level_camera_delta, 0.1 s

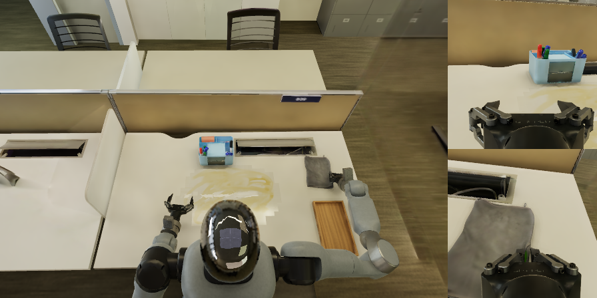R 621 1335 755, 1 71 71, 99 -9 8, 11. L -201 1259 587, 13 31 94, 99 -3 -13, 102. Camera 1351, 1 82 57, 100 -1 0

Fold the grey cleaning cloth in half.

R500500500500500500489
